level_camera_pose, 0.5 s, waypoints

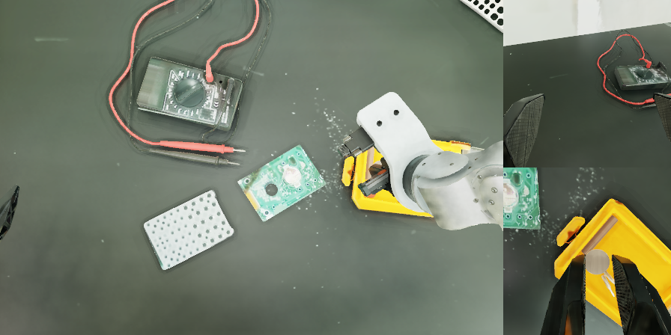R 142 660 117, -18 94 29, 84 -1 54, 18. L -287 561 90, 38 26 89, 92 -5 -38, 82. Camera 714, -2 98 17, 100 2 0
R535665279482594529584499554018 L428640272538526589592495462082

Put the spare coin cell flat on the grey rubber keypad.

R496665267468594512535500594003
